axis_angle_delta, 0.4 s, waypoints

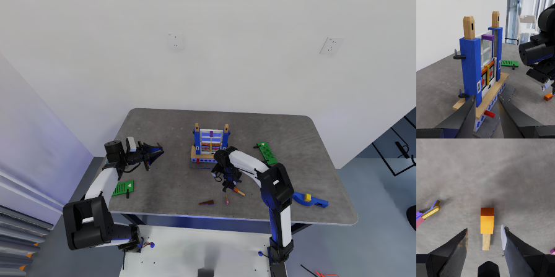R 280 -128 49, -14 -23 -96, 87 -49 -1, 33. L 342 229 243, 49 -86 -14, -87 -49 1, 22. Camera -105 -5 890, 64 3 -77, 5 -100 1

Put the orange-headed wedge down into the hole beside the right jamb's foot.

right position: 0.0 -0.6 -2.9; rotation: 0.59 -0.81 0.05 0.8; gripper: 3.4
left rotation: 0.62 0.29 0.73 0.1; gripper: 2.3
